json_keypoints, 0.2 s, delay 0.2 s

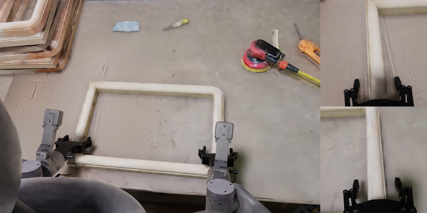R 315 -260 36, 72 -4 -69, -5 -100 1, 71. L 341 189 33, 72 -4 -70, -6 -100 0, 71. Camera 1 -202 876, 48 13 -87, 7 -99 -11
{"right": {"points": [228.4, -255.0, 119.1, 317.2, -214.6, 35.9, 312.7, -305.1, 36.5]}, "left": {"points": [255.1, 193.8, 116.9, 338.5, 143.7, 33.2, 343.5, 234.2, 33.2]}}

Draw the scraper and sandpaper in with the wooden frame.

{"right": {"points": [228.3, -254.3, 110.8, 317.1, -213.6, 27.8, 312.6, -304.1, 28.0]}, "left": {"points": [255.8, 193.4, 109.4, 339.4, 143.3, 26.0, 344.2, 233.8, 25.7]}}
